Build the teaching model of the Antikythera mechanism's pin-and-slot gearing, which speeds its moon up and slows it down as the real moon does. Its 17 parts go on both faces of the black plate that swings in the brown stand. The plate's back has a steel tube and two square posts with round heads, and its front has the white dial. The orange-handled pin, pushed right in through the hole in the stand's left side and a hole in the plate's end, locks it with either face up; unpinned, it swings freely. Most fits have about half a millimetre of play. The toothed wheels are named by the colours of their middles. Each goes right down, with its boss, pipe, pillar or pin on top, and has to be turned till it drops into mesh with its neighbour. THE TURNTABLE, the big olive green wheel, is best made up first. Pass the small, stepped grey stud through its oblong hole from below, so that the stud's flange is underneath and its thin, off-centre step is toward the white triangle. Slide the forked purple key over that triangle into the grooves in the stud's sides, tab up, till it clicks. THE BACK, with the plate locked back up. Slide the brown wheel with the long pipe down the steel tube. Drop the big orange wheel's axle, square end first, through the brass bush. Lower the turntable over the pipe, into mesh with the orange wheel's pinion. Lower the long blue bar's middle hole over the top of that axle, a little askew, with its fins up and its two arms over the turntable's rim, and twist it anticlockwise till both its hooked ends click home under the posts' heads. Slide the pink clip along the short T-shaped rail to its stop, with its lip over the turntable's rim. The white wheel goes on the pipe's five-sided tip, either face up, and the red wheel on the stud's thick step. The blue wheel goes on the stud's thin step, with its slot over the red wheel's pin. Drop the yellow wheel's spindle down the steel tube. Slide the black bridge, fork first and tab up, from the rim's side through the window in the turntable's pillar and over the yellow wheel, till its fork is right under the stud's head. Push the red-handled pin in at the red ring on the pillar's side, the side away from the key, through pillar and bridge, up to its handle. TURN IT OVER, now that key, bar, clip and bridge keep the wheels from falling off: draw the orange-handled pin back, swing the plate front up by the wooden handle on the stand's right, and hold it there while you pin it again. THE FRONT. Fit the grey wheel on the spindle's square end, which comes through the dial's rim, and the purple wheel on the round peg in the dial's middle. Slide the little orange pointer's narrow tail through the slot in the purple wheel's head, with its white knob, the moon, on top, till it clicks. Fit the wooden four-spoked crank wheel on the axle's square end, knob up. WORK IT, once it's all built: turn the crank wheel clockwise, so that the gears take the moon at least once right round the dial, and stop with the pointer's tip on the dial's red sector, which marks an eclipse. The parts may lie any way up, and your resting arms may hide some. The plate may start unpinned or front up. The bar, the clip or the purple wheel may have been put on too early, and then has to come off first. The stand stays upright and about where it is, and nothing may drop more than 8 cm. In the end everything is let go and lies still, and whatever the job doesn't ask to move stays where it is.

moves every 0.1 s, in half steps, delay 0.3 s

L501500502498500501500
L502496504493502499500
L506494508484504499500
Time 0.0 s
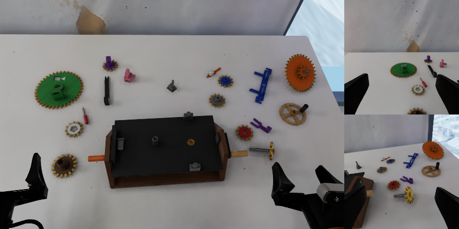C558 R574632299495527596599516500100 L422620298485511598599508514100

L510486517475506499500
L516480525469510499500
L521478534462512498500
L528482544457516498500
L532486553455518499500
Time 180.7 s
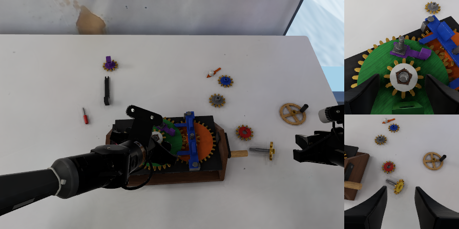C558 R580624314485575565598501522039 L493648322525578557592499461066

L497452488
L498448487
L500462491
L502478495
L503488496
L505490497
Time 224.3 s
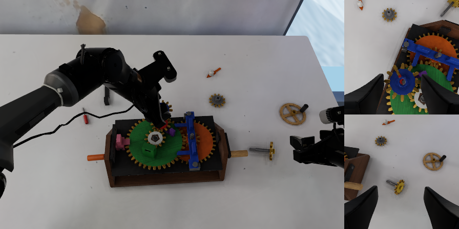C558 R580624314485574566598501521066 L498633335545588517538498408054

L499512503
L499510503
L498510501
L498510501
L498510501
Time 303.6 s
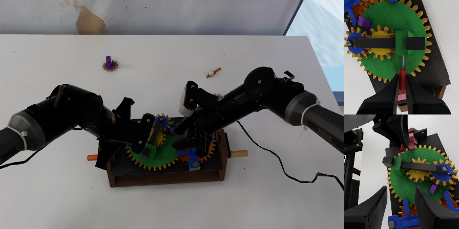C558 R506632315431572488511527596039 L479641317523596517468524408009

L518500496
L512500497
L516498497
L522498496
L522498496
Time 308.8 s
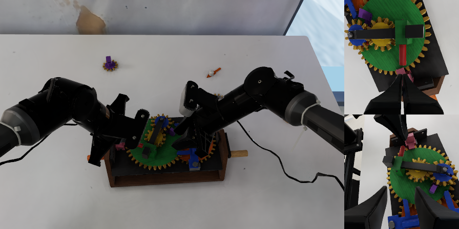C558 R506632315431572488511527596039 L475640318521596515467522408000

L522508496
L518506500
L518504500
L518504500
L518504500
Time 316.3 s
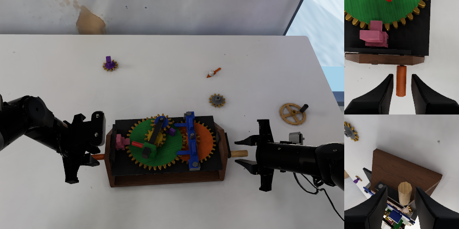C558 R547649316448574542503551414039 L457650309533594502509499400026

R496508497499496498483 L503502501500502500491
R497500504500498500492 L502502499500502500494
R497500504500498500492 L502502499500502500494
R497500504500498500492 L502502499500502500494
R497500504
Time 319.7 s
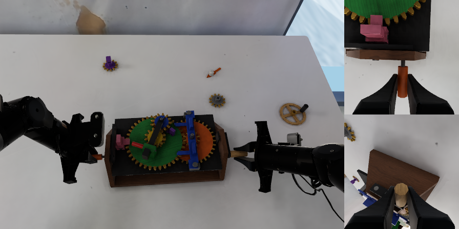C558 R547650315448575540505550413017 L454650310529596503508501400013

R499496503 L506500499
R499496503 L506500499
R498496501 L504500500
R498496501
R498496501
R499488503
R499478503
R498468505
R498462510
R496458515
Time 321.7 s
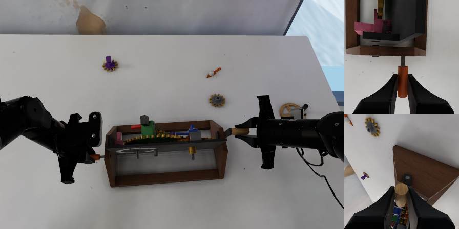C558 R546637327448574542506552415017 L454650310529596503509500400013

R497520537
R498526534
R498532532
R499536525
R500536518
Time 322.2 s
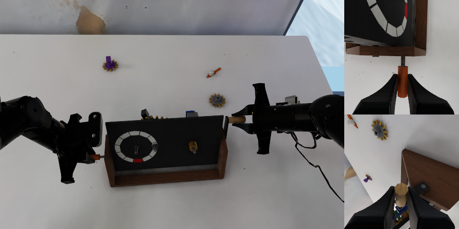C558 R545640336447574541506551414017 L454650310529596503509500400013

R501530511
R500528504
R501526502
R503526501
R502522499
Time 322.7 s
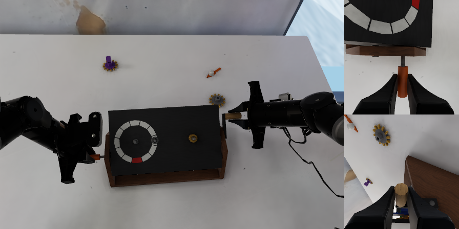C558 R545644340447574541506552415017 L454650310529596503509500400013

R503522496
R502524495
R502524495
R502520495
R502516495
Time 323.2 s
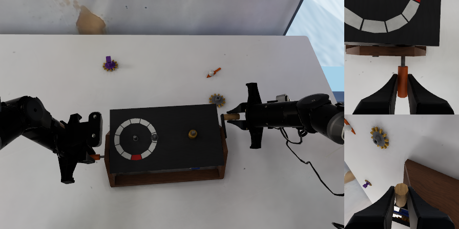C558 R545647341447574541506552415017 L454650310529596503509500400013

R503512492
R503510492
R503510492
R503510492
R501508493
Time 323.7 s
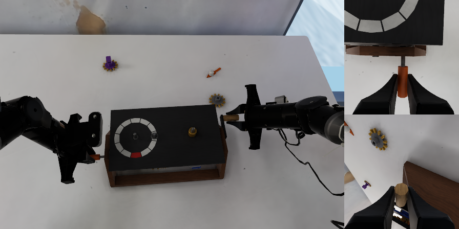C558 R545649341447574541506552415017 L454650310529596503509500400013

R501508493
R502508495
R502508495
R502508495
R502506495
R501506493
R499506494
R500504496
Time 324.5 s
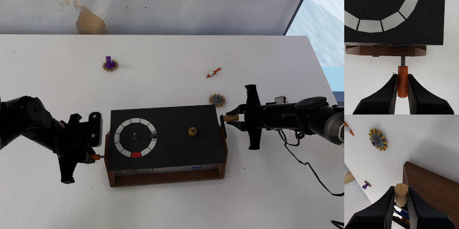C558 R545649341447574541506552415017 L454650310529596503509500400013

R500504496
R500504496
R500502496
hold
hold
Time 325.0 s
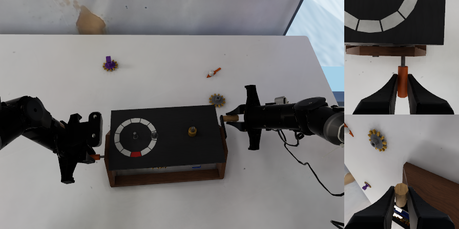C558 R545649341448575541506551414017 L454650310529596503509500400013

hold
hold
L504498500501502493490
L508496503500504487490
L512498503501504488490
L514496502500502491490
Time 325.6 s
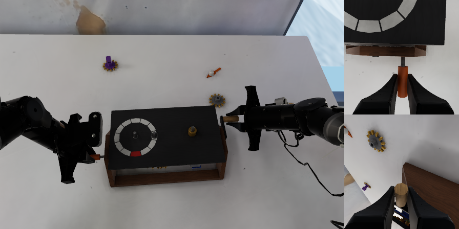C558 R545650340448575541505551414017 L454650310530596503508500400013

L516496501
L519496502
L521494501
L525494501
L525496501
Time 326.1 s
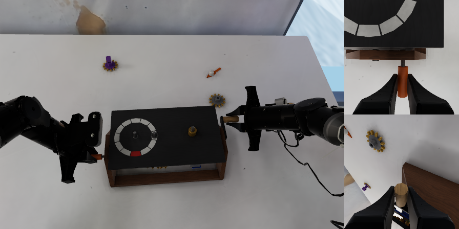C558 R545650340448575541505551414017 L455650310533594502507500400013

L523496502
L519496502
L516496501
L516496501
L515496499
L513496500
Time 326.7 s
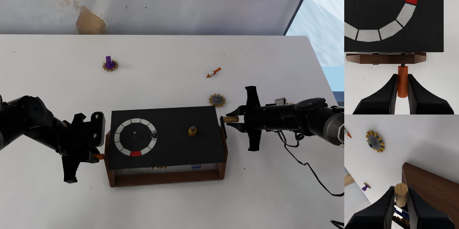C558 R545650340448575541505550414017 L456650310533594503506501400013

L512496501
L509496500
L509496500
L509496500
L507498501
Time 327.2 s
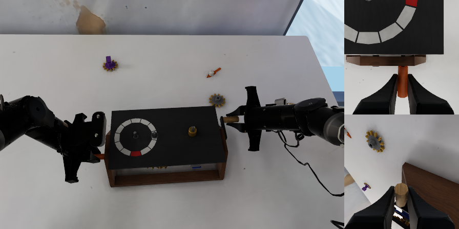C558 R545650340448575541504550414017 L457650310533594502506500400013

L507496501
L507496501
L507496501
L507496501
L507496501
L507496501
R500500500502498499519 L507496501500500496514
R500500500502498499519 L507496501500500496514
R501500502505496496513 L507496501500500496510
R507498510509494491500 L491500504
R507498510511494490500 L486500507
R507500510509494491500 L487500506
R517486503507498492500 L485486505
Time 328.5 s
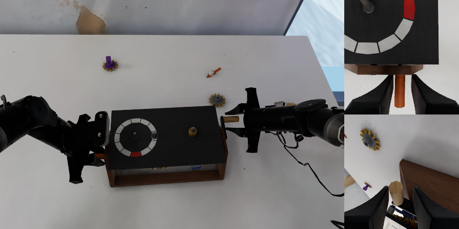C558 R544650339446574539501547412034 L460650309537593501507498400026

R523472493 L484472503503500505500
R529460486 L483460501503500505500
R530456479498500501500 L482456500501500506500
R517470481 L484470499
R507482488 L488484499
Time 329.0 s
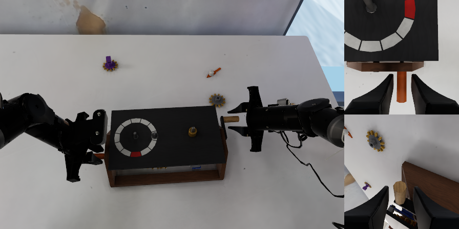C558 R548646338448575542504551414034 L458646310536593502505500400026

R500490496 L490494498
R499490498 L493496499
R500492500 L494496501
R500492500 L494496501
R500496500 L494496501
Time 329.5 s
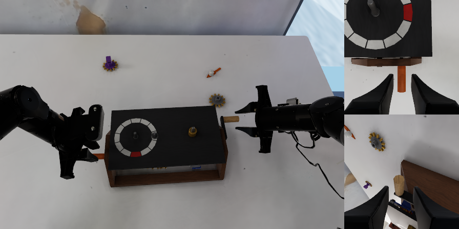C558 R549644336448575540504549413034 L458643310535594501505499400026

L496498502
hold
hold
hold
R494484512508486485500 L483488506505478496514
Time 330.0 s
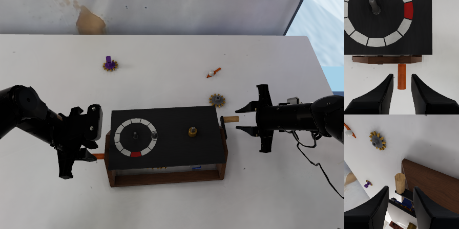C558 R549643336447575540504549413034 L457643310534594501506499400026

R488470521516470473500 L465476510507456492514
R485464529521460461500 L452470512510440489507
R483466530521454457500 L451470514511436486500
R486480536518456454500 L451472514512434483500
R488492539514456451500 L451472512512434483500
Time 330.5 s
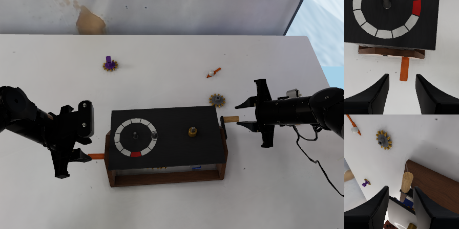C558 R549639340451578540520554418034 L452639311535593511523502403039

R491512546509458449500 L450472511512434483500
R491524551507460446500 L449470509514434482500
R494534556506464446500 L448472507514434482500
R494542558506466448500 L447472505516434482500
R494550556504468452500 L447472501517434481500
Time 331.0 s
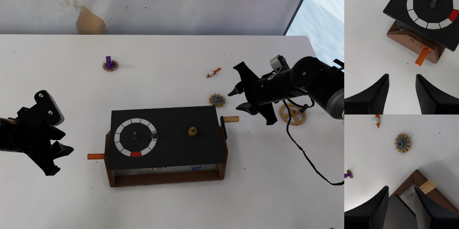C558 R546636350470588536565547440034 L439632312532587537568506427039

R490558553503472454500 L446472499517434481500
R489570552499474456500 L451476499516440482500
R488580550498474454500 L455478499515446484500
R488580545496476460500 L467486500512460488500
R488574541498478463500 L474490501510470489500
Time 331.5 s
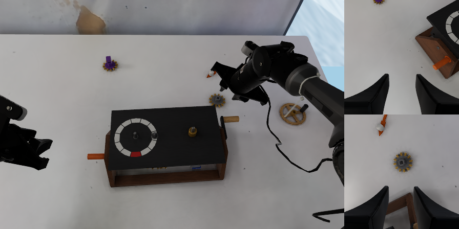C558 R544644360490593534586525456034 L429626312521580556592504460039

R490556529498484472500 L486496504507482492500
R492542521499488480500 L494498505505490496500
R496526511499494489500 L498500505503494496500
R495516504499496494500 L498502505
R496512502 L500502504
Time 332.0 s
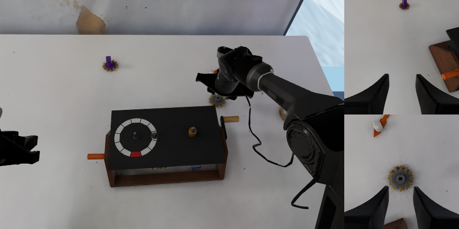C558 R542657367508594532595503468034 L424624311514576564598501478039

R496510500 L500502504
R496510500 L500502504
R496510500
R496510500
R497506499
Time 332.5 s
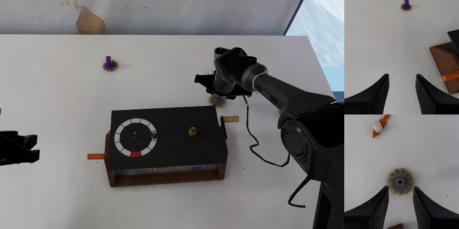C558 R543658368509594533595501469034 L424624312513575564598500480039

hold
hold
hold
R500520504
R500538509
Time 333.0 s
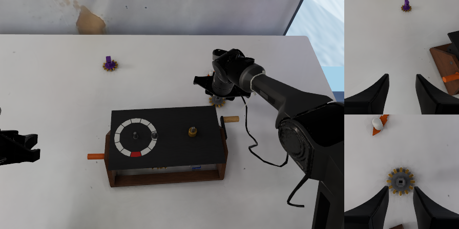C558 R542659368510594532595500470034 L424624312513575565598500480039

R501546511
R501546511
R503534507
R504522505
R505512502
R505508502
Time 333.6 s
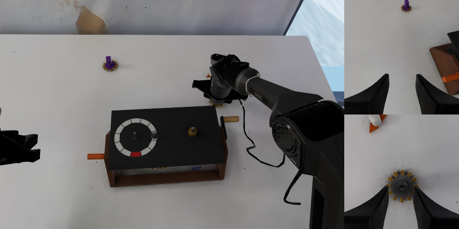C558 R542666369510594532595500470034 L424624312513575565598500480039

R505506502
R507506501
R507506501500502500473
R504504500500502500473
R502504499500500500486
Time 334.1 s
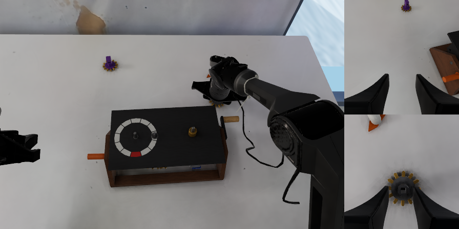C558 R542667370510594532595500470034 L424624312513575565598500480039

R502502499500500500493
R502502499498500501493
R501502497498500501493
R501484497
R501468497
R500452496
R497436499
R495442503
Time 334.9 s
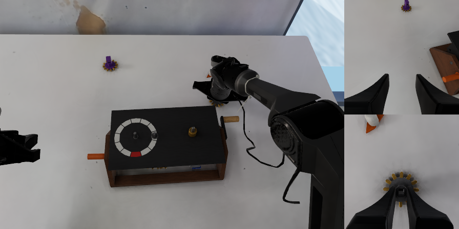C558 R543667370510594532595501470015 L424624312513575565598500480039

R493456503
R495470503
R495476503
R495476503
R495476503
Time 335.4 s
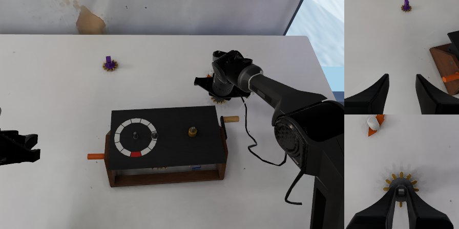C558 R543662369511595531595499469015 L424624312513575565598500480039

R495478503
R496486502
R498494501
hold
hold
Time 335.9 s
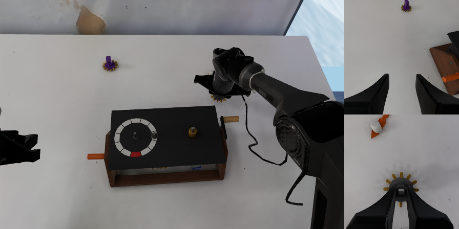C558 R543659370510594532595500469015 L424624312513575565598500480039

hold
R470462483504484500490
R442424466508468503490
R422404448510454502490
R413406437508450503490
R415420423504446500490
R417430413503442496490
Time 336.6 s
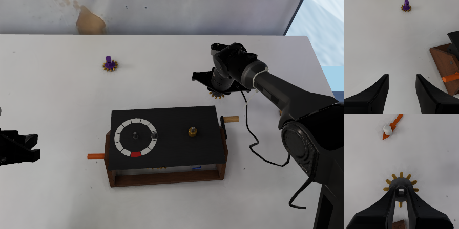C558 R536649367504593537598503482015 L424624312513575565598500480039

R421440403500438496490
R420446396500436496490
R423458390499434494490
R425468385499432494490
R434484385497432493490
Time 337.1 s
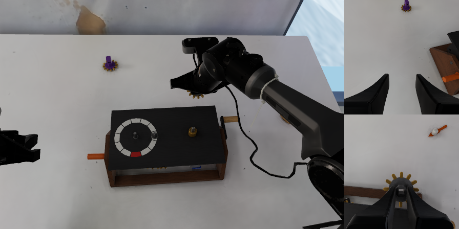C558 R518631350487591539597503524015 L424624312513575565598500480039

R442496388496434491490
R449510393493438490490
R455520400492442488490
R469536426493458490490
R482546453495474494490
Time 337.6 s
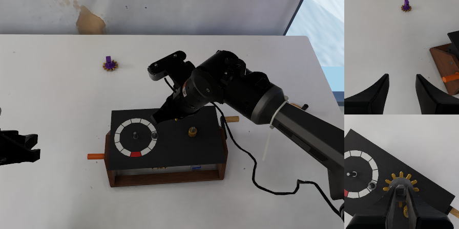C558 R504625328475592529576500565015 L424624312513575565598500480039

R492542475496486497490
R492532488500492500490
R491520495
R491514500
R494510501
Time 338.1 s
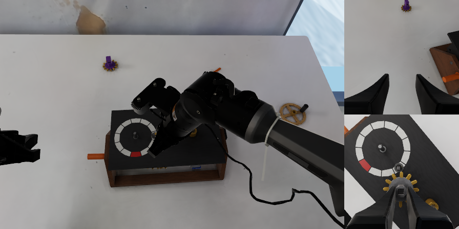C558 R501631317475595520561500579016 L424624312513575565598500480039

R494508501
R493508499
R493508499
R496508500
R498506501
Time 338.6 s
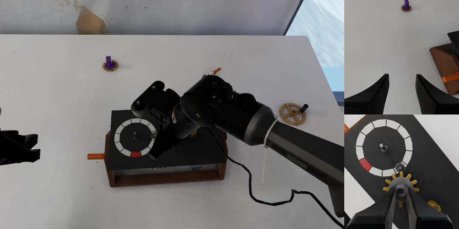C558 R501632317474594520560500580016 L424624312513575565598500480039

R498504501
hold
hold
R488500508
R477498513503500501490
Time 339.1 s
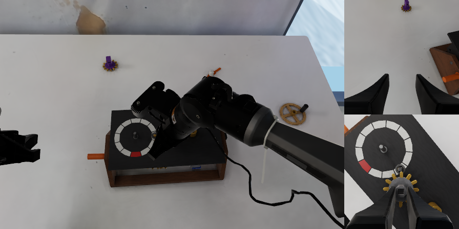C558 R500632318473594521560500580016 L424624312513575565598500480039

R476494516
R476492516504500503490
R479492517
R482492518505500502490
R483492515
R488492512
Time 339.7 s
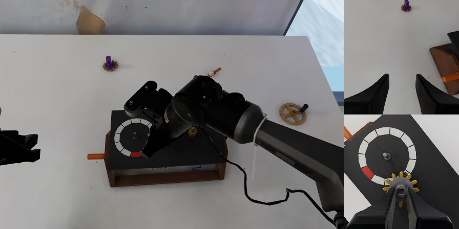C558 R496633319472594521559500581016 L424624312513575565598500480039

R494498512
R498504510
R498506510
R500504509
R503504505
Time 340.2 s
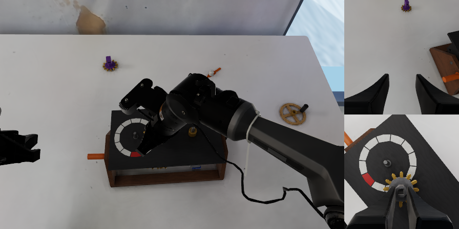C558 R494633320471593521559500581016 L424624312513575565598500480039

R504504505
R504502505
R504502505
R504502505
R504502503
hold
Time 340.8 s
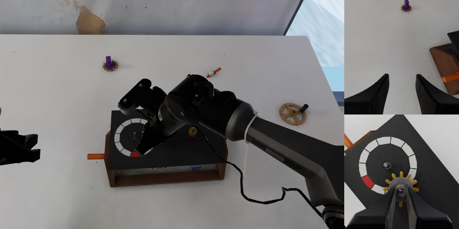C558 R493633321471593522559499581016 L424624312513575565598500480039

hold
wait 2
R502504504501502502490
R504510505
R503512505
R503510505
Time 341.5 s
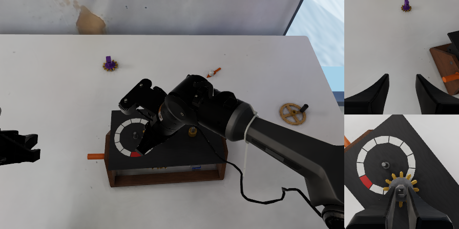C558 R494634321472593523559498581016 L424624312513575565598500480039

R505514502
R504516500
R503510501
R502506499
hold
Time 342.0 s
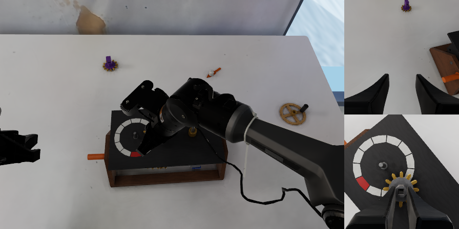C558 R494636322471593524560498580016 L424624312513575565598500480039

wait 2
R501508502
R499514503
R499516503
R499510503
R501504502
R500504500
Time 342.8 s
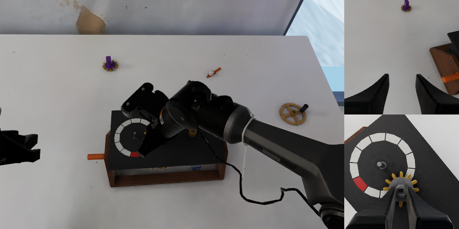C558 R494638322471593523560498580016 L424624312513575565598500480039

R500504500
R500504500
R500504500
R500504500
R500504500
R500504500
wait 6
R500502500500500500514
R500502500500500500513
R502502499500500500510
R502494499
